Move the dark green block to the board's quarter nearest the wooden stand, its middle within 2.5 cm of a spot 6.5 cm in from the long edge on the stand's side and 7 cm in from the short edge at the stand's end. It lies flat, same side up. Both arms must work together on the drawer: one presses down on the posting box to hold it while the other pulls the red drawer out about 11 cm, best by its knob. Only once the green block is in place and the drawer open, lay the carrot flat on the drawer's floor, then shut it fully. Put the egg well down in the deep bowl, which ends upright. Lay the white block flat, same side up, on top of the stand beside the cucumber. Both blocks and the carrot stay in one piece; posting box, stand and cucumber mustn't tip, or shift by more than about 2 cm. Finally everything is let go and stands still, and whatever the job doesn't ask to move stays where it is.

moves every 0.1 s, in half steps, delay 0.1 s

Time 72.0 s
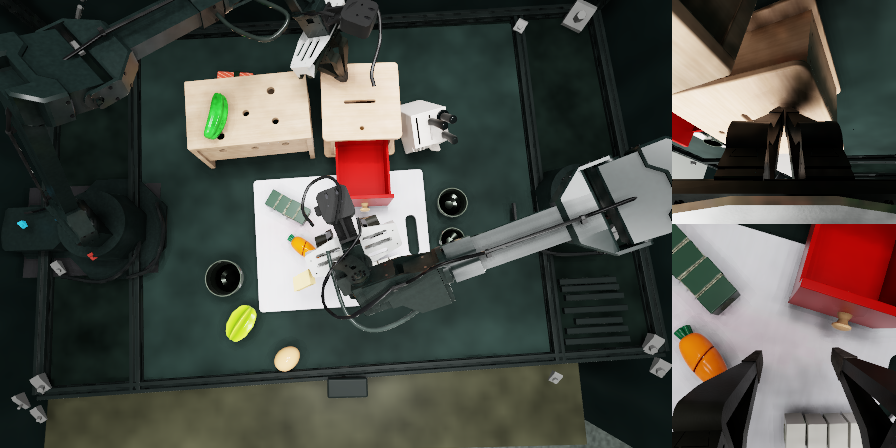C582 R502664272488587548592492537055 L503659341546583469537514592000

R451488480473466492500 L494524496498502506500
R451490480473466490500 L492526495498500506500
R452492478475468490500 L494522496500502506500
R451492480475468490500 L494522496500502506500
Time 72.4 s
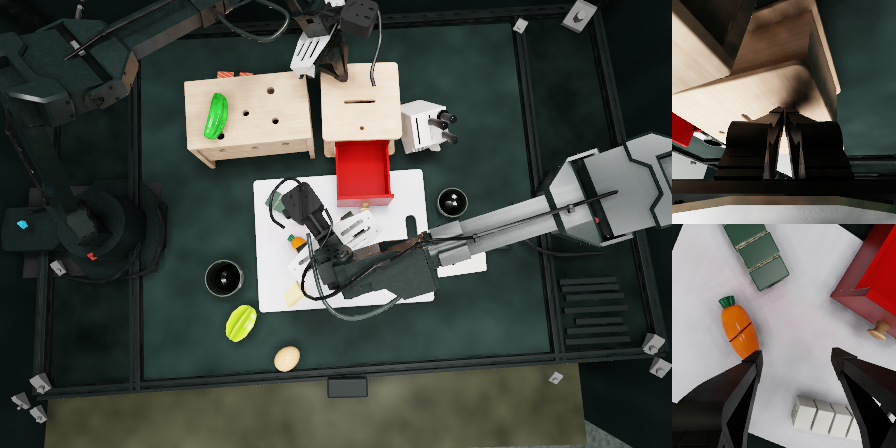C582 R494662268486594531580493559055 L503659341546583469537514592000

R454492478475468492500 L494526496498502506500
R457494482475470492500 L495524494498502506500
R467494489480480494500 L494524496498502506500
R476502494488490499500 L494522496500502506500
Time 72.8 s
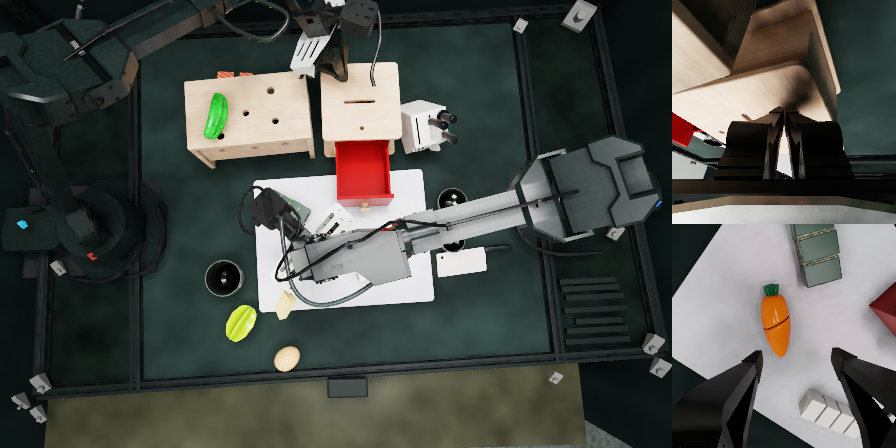C582 R487662264488598515566496575055 L503659341546583469537514592000

R484508499492494501500 L495524494498502506500
R488512497494496502500 L494522496498502506500
R490508499 L494524496498502506500
R488506503496498502500 L492524495500502506500
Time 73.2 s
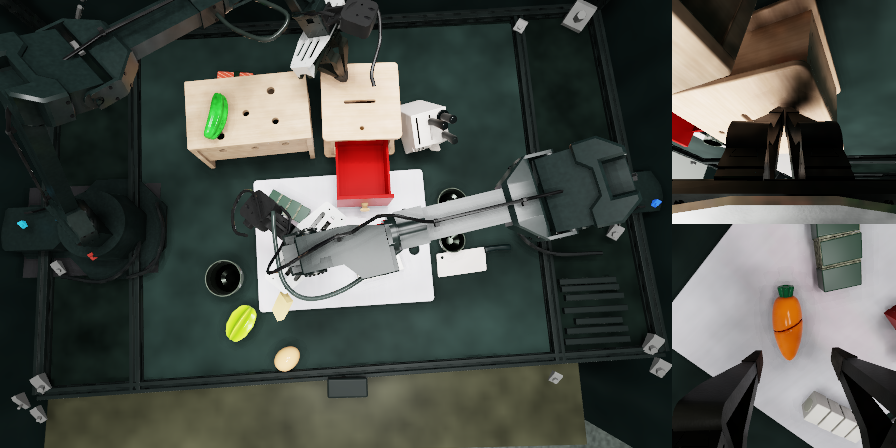C582 R485665263489599511563498578055 L503659341546583469537514592000

R488508505 L494522496500502506500
R490508505496498502500 L494524496498502506500
R490500505 L494524496498502506500
R492496503 L494524496500502506500
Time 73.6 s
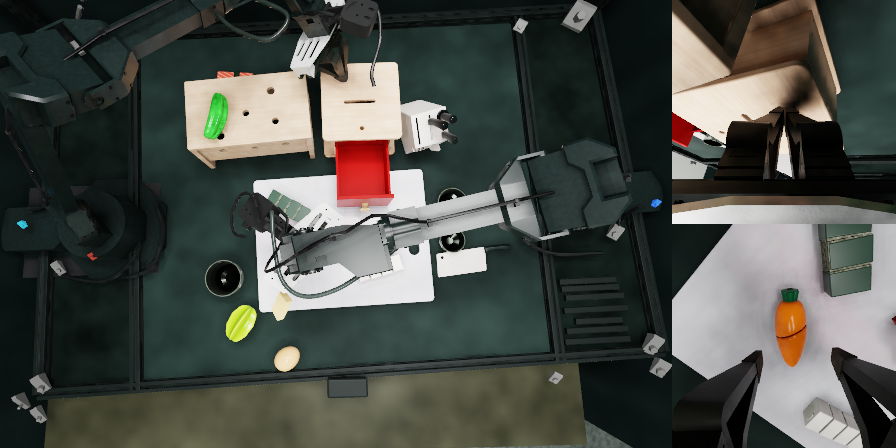C582 R484667263490599509561498579055 L503659341546583469537514592000

R492494503 L494524496498502506500
R494492504 L495524494498502506500
R494492504 L495524494498502506500
R494492502 L494522496500502506500
R494492504 L494522496498502506500
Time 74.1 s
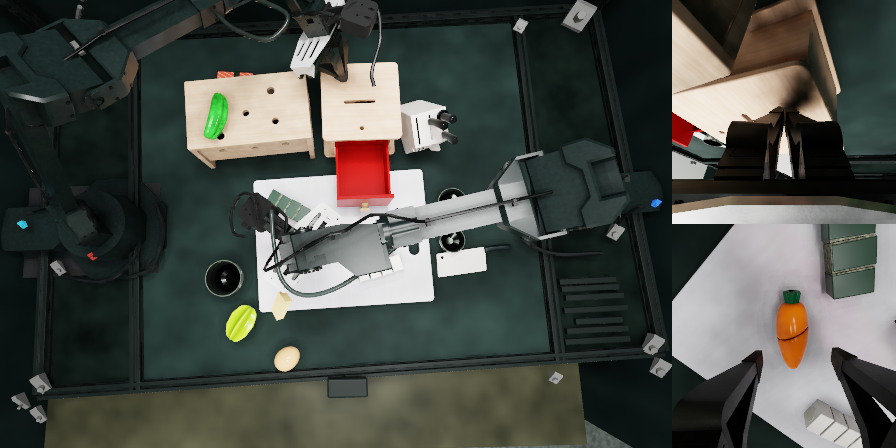C582 R484668263490599509561499579055 L503659341546583469537514592000

R496492502 L494522496500502506500
R498494500 L494524496498502506500
L494524496500502506500
R500494500 L495522494500502506500
L494522496500502506500
L494526496498502506500
R500494500 L494524496498502506500
L492524495500502506500
L495522494500502506500
L494524496498502506500
L494524496498502506500
L494524496498502506500
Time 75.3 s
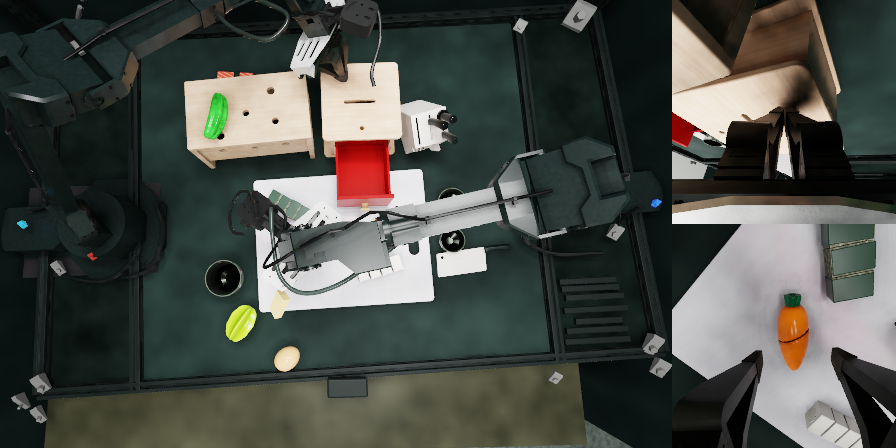C582 R483667263489599508561500579055 L503659341546583469537514592000

L495524494498502506500
L494524496500502506500
L494524496498502506500
L494522496498502506500
R500520500 L492524495498502506500
R498534500 L495524494498502506500
R498542500 L495524494498502506500
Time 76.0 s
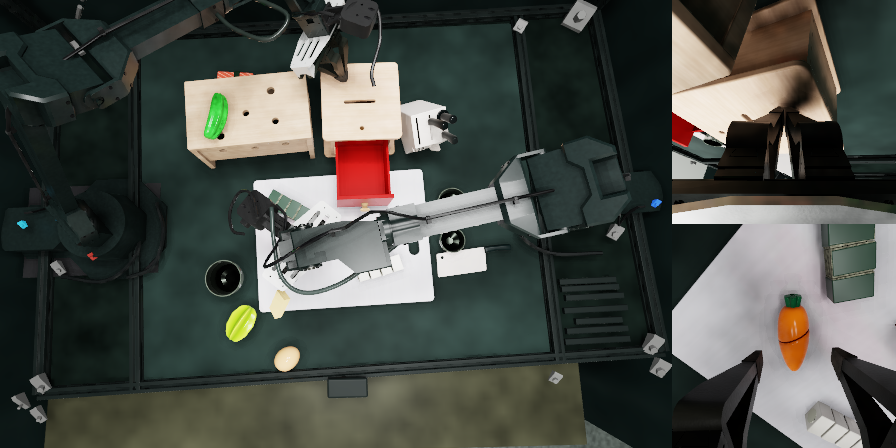C582 R483668263488599508561501579055 L503659341546583469537514592000

R498544502 L494524496498502506500
R500536502 L494524496500502506500
R502538500 L494524496500502506500
R504542502 L495524494498502506500
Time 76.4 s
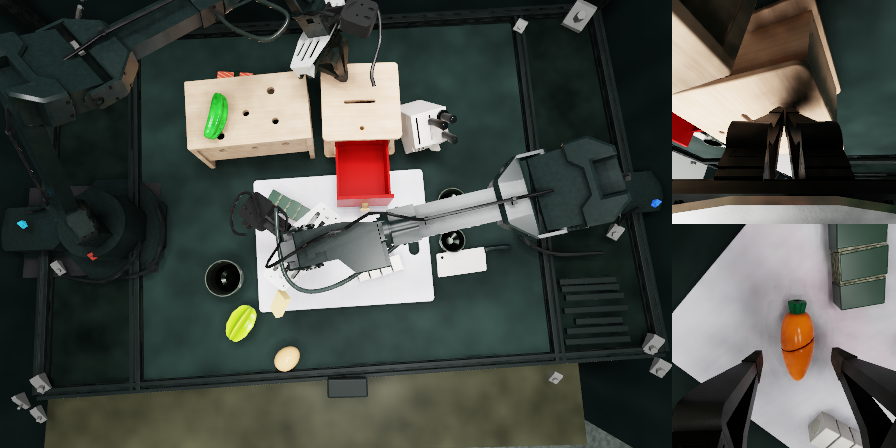C582 R483671263487599508561502579055 L503659341546583469537514592000

R504544502 L494524496498502506500
R502536502 L494522496500502506500
R502536502 L495524494498502506500
R502538502 L495524494498502506500
